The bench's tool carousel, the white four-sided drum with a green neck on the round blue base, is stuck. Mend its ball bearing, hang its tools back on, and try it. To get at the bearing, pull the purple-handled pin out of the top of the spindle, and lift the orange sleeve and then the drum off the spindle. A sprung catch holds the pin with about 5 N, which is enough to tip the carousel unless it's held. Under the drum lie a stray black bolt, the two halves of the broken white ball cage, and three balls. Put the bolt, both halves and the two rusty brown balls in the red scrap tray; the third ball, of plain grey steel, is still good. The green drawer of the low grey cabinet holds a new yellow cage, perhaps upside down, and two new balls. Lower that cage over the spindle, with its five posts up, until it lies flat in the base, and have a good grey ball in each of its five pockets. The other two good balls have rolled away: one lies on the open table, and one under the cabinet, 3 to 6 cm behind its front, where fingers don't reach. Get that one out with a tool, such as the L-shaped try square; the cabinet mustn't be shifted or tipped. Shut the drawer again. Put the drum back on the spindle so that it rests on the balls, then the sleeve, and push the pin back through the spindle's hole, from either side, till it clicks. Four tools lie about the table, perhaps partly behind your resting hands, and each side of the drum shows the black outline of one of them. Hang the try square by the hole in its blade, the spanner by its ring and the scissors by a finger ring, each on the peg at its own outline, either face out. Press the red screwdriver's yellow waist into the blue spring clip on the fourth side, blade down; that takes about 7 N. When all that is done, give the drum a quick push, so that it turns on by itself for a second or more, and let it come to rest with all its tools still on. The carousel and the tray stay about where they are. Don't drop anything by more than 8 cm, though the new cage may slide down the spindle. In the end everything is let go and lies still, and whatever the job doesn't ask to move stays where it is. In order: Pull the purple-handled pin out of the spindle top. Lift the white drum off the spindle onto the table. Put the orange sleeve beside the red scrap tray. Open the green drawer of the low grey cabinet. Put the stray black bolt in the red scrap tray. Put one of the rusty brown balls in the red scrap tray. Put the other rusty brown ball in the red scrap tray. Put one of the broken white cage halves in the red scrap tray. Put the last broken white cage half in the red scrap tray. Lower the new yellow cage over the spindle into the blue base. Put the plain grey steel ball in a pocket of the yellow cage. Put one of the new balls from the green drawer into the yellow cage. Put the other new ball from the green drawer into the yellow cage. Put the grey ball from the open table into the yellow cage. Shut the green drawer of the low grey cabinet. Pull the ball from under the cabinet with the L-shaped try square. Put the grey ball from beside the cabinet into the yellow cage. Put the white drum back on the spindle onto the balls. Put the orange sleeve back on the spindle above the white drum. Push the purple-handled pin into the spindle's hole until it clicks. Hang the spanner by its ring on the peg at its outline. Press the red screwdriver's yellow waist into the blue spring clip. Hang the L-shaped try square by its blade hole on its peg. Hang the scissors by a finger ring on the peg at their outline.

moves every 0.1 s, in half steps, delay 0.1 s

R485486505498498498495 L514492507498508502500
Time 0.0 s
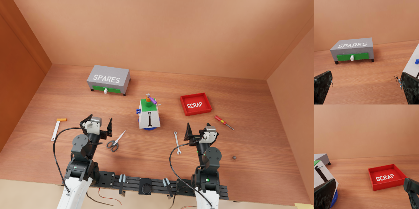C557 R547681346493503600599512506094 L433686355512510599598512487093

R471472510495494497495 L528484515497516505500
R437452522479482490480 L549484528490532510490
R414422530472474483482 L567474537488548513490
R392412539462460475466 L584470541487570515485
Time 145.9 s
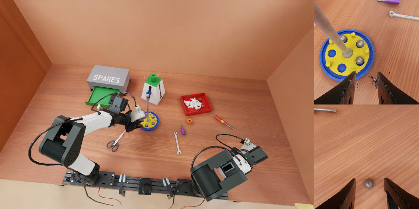C557 R606724322535582546579500439039 L480716360563575519530499405028

L501498504
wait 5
R500514500
R498530498
R493544497
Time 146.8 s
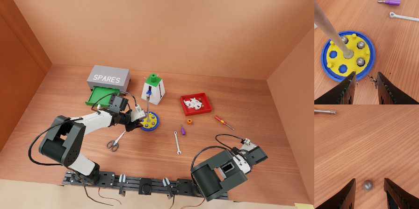C557 R607725323537581546579499439039 L481716361563575519530499405028

R491548494497500507500
R493538497497500507500
R493530497
R495520497
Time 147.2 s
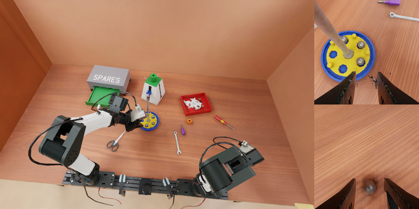C557 R606731322536581546579499439039 L481716361563575519530499405028

R495512497
R498508498
R498506498
R498506498
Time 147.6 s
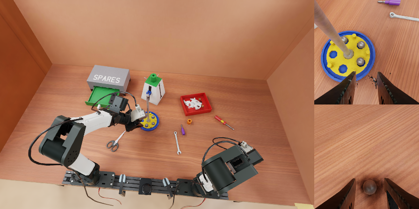C557 R606732322536581546579499439039 L481716361563575519530499405028

R498504498
R498504498
hold
hold
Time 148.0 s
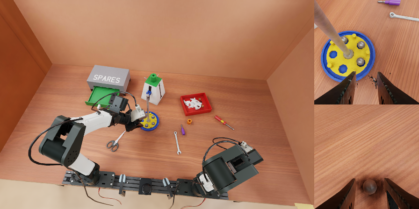C557 R606733322535582545579500439039 L481716361564575519530499405028

hold
hold
R500500502500500500469 L494492518500498500500
R500500502500500500469 L485484536500496500500
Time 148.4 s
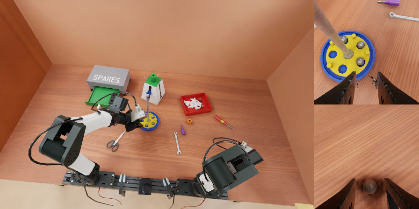C557 R606733322535582545579500439031 L481716361564575519530499405028

R512458508503498493486 L474482542500492502500
R526418515506498489492 L464486540501488504500
R496420519504496489492 L462490535499486506500
R471434527503494487492 L462490533497486507500
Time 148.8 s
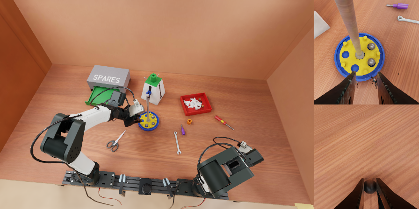C557 R604729321533583544580501439017 L478712367563575521533499406028

R411458535496490493490 L460490535498484509500
R375470539491490494490 L458490535498482509500
R359474538494492489490 L457492536496480511500
R366474535498498482490 L456494534496480511500
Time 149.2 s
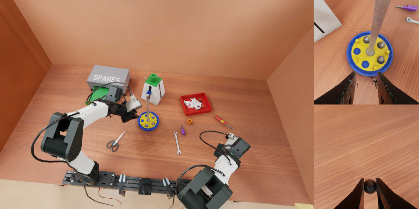C557 R586722328529584547589496454017 L473710372560576524539498408028

R372476531508502478490 L450492535496476511500
R378474532515508474490 L446490536495474513500
R378464540534512478490 L428480556493466516500
R376450553552512485490 L411472574491458516500
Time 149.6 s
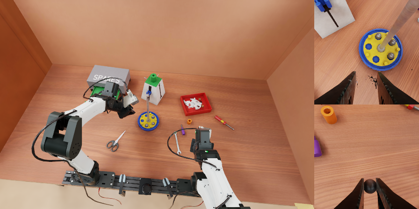C557 R556720335525581553596487475017 L467707377554579527547498412028

R373436566569512498490 L417474571493464516500
R365432568575506507490 L432484553495472513500
R360436565569504516490 L456496526496482509500
R360442561561500520490 L471504510497488507500
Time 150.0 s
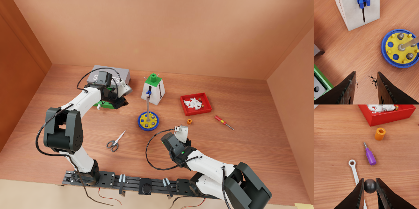C557 R530718344520564574598490482017 L457702387546583533559499419028

R358444561544504515490 L480508502497490505500
R355452558526508507490 L482508502497492505500
R361454558518510506490 L482508502495492505500
R371456556517510511490 L482506502497492505500
